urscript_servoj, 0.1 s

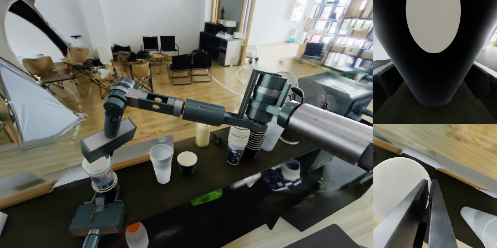R joints -3 102 14 -54 61 75 36, 613 89 206, 44 26 -86, 50 -86 0, 5. L joints -82 -86 138 -91 98 34 -98, 594 125 32, 97 -25 -7, -25 -97 0, 70. Torso joints 275. Base. Head -20 35. Camera 99 -19 654, 77 -28 -58, -33 -94 1
servoj([-0.0572, 1.7880, 0.2470, -0.9453, 1.0662, 1.3079, 0.6240]) # right
rq_move(238) # right
servoj([-1.4354, -1.4947, 2.4064, -1.5802, 1.7032, 0.5924, -1.7121]) # left
rq_move(33) # left
set_torso([0.275])
set_base([0.000, 0.000, 0.0000])
set_head([-0.3525, 0.6187])

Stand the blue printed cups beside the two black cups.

servoj([0.0109, 1.7891, 0.2981, -0.9272, 1.1066, 1.3785, 0.5930]) # right
rq_move(247) # right
rq_move(43) # left
set_base([0.000, 0.000, -0.0001])
set_head([-0.3514, 0.6171])
